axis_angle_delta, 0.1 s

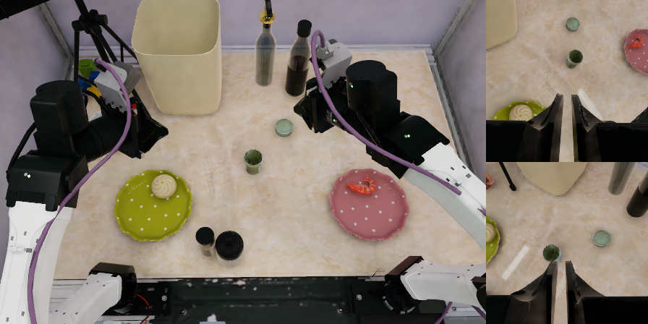R 316 -79 310, 73 56 -40, 56 -82 -11, 7. L 246 189 342, 69 -60 -39, -56 -79 24, 7. Camera -159 30 953, 48 1 -88, -1 -100 -1

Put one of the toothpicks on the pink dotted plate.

right position: 0.3 2.9 -4.2; rotation: -0.17 -0.11 0.98 21.9; gripper: 0.5
left position: -1.4 3.3 -5.6; rotation: 0.80 0.41 -0.44 22.4; gripper: 0.7
